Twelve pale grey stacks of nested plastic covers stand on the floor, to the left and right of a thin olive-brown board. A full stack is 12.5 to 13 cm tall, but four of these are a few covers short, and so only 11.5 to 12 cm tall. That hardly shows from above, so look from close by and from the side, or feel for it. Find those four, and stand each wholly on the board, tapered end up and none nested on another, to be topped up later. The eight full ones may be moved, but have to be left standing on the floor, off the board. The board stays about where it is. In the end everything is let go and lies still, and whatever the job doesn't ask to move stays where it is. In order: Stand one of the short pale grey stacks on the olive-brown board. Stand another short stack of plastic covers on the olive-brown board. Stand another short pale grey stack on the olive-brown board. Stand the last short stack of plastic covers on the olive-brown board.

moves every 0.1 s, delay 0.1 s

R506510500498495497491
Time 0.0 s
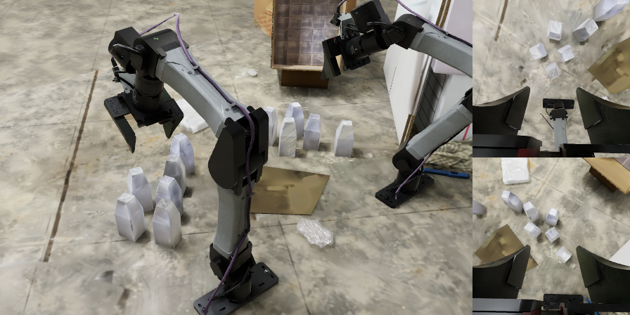C536 R571635546450556567580499560087 L450636455472589536579500561087

R512519499497491494491
R519530498495486491494
R522532494495482491500
R522532491495480491500
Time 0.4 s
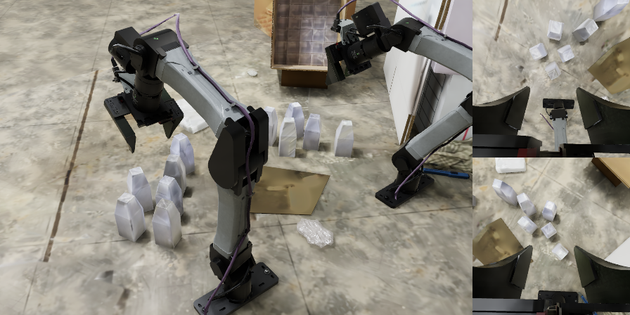C536 R575642547452562562577497563079 L450636455472589536579500561087

R520533489495478491500
R518534488495477491500
R518534488495476491500
R516530488495476491500
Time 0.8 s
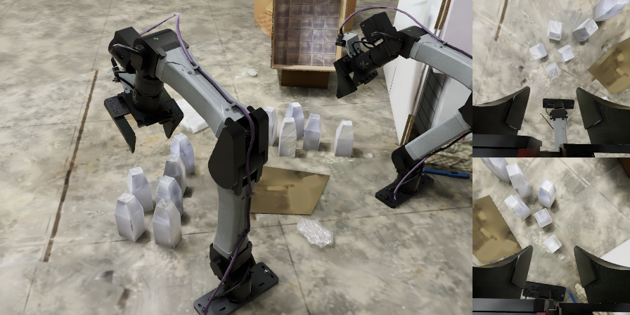C536 R583653547450570551567495574079 L450636455472589536579500561087

R514526488495476491500
R511522488494476491500
R510523488493477490500
R509522488492478490500
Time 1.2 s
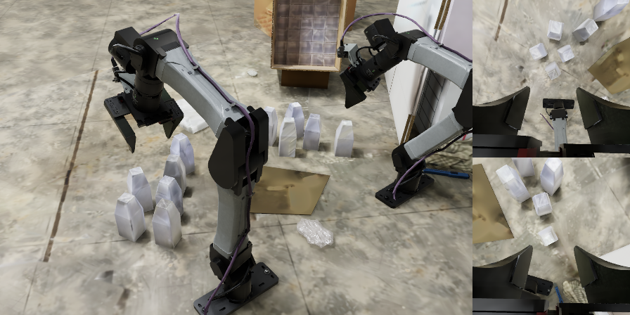C536 R588660547448577539553493585079 L450636455472589536579500561087

R508518488492478491500
R508514488492479491500
R507509489492479491500
R505503491493479492500
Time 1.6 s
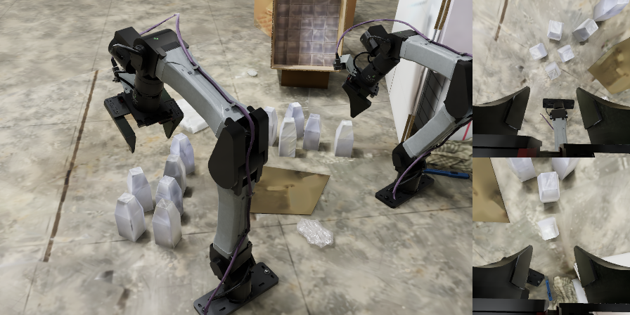C536 R591667545452585523536495593079 L450636455472589536579500561087

R505501492493480492500
R506502491494482493500
R506503490494485494500
R507503489495489496500
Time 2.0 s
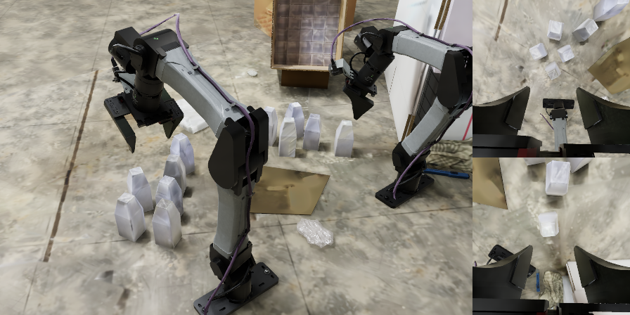C536 R592669546457589512519497598079 L450636455472589536579500561087

R507502491496492498500
R506500492496495499500
R504500492496497499500
R502499491496498500500
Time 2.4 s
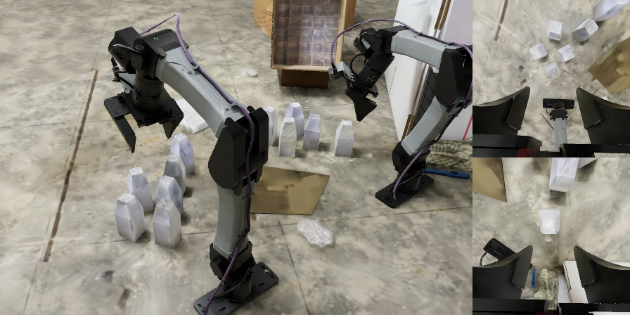C536 R594670545459591508513497599079 L450636455472589536579500561087

R502499491495498500500
R502499491495498500500
R502499491495498500500
R501498493496499500500
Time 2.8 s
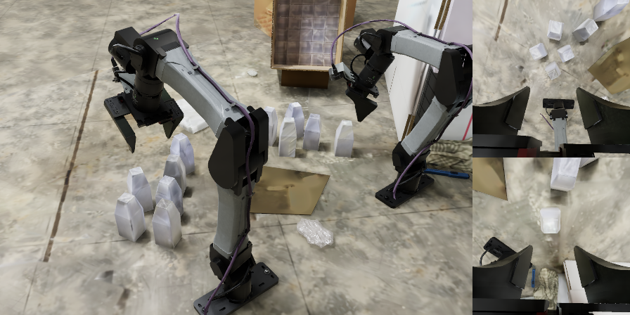C536 R594671545459591507512498599079 L450636455472589536579500561087

R500497496
R499497498
hold
hold
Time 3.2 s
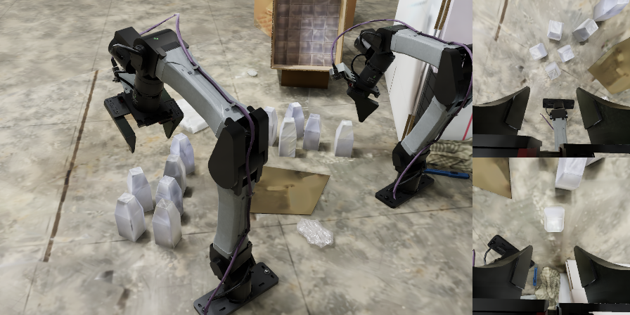C536 R594670543459591504511501599079 L450636455472589536579500561087

hold
hold
R496511503 L501508509499504500491
R493522504 L502516517498509499491
R490534505501500501500 L503525526498512499494
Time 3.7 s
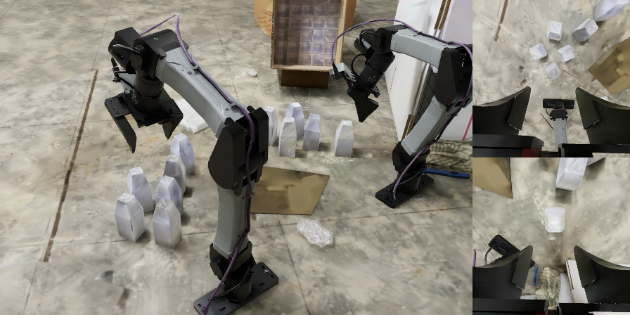C536 R594670543459591503511501599079 L450637456473589536580500561082

R488544506 L502528532498515500500
R485545507 L501529535499516500500
R482543509503501501500 L500528536499516501500
R483539509504502502500 L500528537500516501500
